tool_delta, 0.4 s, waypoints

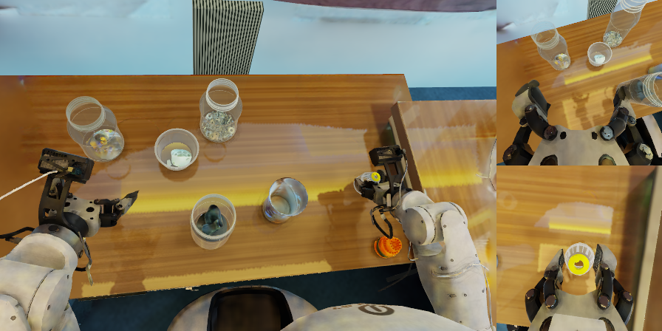R 436 822 291, -14 76 63, 98 0 21, 56. L -185 649 195, 14 60 79, 98 1 -18, 120. Camera 873, 13 93 36, 99 -14 0

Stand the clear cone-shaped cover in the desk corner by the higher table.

R483508501500500500474
